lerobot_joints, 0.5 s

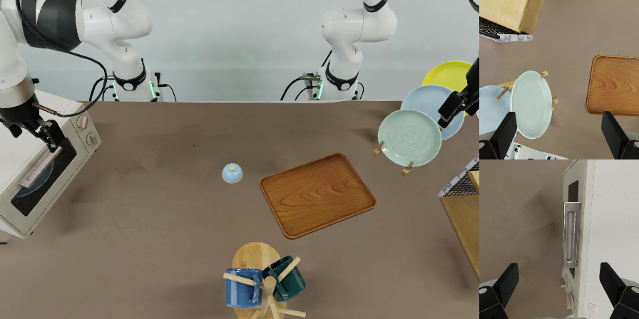R joints 10 1 -13 -99 -10 97 22, 554 -466 291, -6 -17 -98, -36 -92 17, 88. L joints -6 -8 10 -104 1 97 -17, 516 499 317, -1 0 -100, 41 -91 -1, 86. Camera 1052 -30 901, -59 3 -81, 2 100 2
{"right_j1.pos": 9.9, "right_j2.pos": 0.9, "right_j3.pos": -12.6, "right_j4.pos": -98.8, "right_j5.pos": -10.2, "right_j6.pos": 96.6, "right_j7.pos": 21.7, "right_grip.pos": 100, "left_j1.pos": -6.3, "left_j2.pos": -8.1, "left_j3.pos": 10.4, "left_j4.pos": -104.0, "left_j5.pos": 1.2, "left_j6.pos": 97.4, "left_j7.pos": -16.5, "left_grip.pos": 98}

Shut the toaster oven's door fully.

{"right_j1.pos": 10.6, "right_j2.pos": 1.5, "right_j3.pos": -13.4, "right_j4.pos": -98.1, "right_j5.pos": -9.7, "right_j6.pos": 96.2, "right_j7.pos": 21.7, "right_grip.pos": 100, "left_j1.pos": -6.3, "left_j2.pos": -8.1, "left_j3.pos": 10.4, "left_j4.pos": -104.0, "left_j5.pos": 1.2, "left_j6.pos": 97.4, "left_j7.pos": -16.5, "left_grip.pos": 98}
